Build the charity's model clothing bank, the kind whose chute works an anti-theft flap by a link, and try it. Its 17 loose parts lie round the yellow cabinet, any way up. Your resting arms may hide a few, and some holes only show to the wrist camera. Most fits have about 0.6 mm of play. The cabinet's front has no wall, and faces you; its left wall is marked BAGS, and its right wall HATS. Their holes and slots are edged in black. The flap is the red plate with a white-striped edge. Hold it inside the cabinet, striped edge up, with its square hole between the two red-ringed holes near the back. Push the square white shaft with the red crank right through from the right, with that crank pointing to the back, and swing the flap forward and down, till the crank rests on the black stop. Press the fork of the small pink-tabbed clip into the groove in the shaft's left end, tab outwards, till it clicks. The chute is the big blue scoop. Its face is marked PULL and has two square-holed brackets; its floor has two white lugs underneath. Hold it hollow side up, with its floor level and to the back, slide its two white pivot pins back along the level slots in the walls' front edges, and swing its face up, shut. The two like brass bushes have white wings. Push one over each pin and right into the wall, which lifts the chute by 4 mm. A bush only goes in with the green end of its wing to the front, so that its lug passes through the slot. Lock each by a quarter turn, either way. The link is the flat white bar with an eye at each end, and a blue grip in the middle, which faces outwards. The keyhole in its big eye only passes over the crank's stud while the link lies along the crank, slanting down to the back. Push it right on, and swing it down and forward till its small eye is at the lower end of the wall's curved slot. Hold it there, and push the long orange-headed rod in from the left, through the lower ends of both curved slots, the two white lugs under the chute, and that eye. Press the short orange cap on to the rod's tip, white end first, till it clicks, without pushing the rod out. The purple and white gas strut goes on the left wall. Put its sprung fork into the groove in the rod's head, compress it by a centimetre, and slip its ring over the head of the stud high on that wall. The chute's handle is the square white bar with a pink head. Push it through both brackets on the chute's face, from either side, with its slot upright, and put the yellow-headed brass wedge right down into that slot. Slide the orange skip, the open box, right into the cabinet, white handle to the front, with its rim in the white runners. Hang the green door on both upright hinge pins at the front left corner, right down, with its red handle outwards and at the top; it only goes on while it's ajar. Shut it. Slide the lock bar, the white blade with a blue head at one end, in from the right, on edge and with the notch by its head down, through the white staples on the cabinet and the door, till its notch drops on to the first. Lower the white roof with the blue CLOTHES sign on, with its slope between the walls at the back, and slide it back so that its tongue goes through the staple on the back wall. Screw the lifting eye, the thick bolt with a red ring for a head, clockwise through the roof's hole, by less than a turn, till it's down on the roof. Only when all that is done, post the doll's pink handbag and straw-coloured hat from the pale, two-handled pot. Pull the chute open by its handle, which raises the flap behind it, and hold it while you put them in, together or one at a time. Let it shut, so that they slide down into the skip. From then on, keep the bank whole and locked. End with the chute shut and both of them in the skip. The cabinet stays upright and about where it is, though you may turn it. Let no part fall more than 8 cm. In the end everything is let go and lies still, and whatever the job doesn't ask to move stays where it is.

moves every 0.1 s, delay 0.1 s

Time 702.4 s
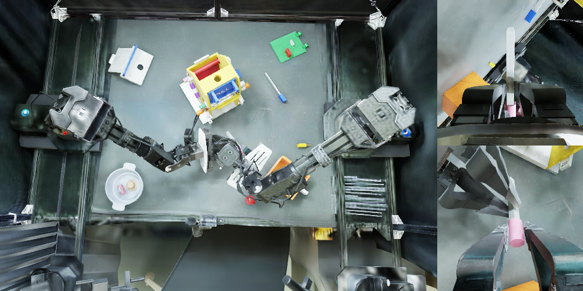C580 R516740292479575562563462568015 L516744297591525532503574433010

L499500500500500500513
hold
R498501499
R498500499
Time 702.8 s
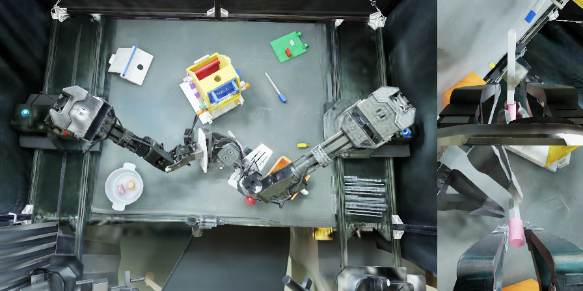C580 R517740292480575562563461567015 L515744297591526532503574433024

R498500500
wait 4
L488496495
L476493491
L481491492
L481489492
L481490496
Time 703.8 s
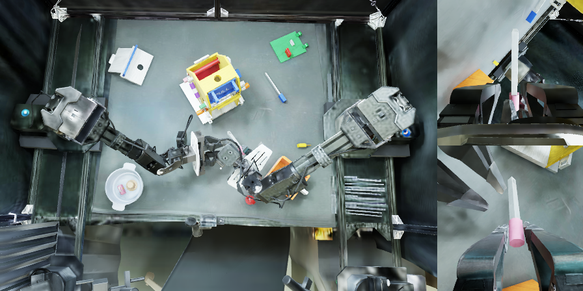C580 R516740292479575562563462567015 L509744294591526532502575434024

L480489495
L487491495
L490493497
L490494499
